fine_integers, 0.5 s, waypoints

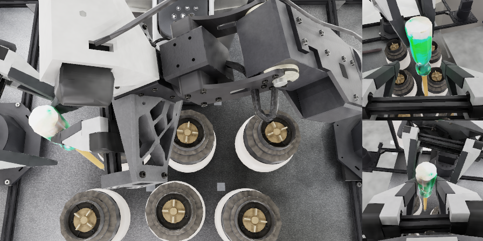R -78 123 498, -12 86 -50, 99 14 0, 24. L -76 145 454, -20 -90 -39, -97 22 -2, 62. Camera -163 -2 805, 27 2 -96, 0 -100 -2
-7813,12296,49834,-14515,-16715,-8331,2389,-7556,14469,45421,12913,-16375,8725,6157

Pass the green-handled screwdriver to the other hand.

-7808,12301,49816,-14527,-16726,-8333,0,-8108,13214,44366,12949,-16439,8587,6210
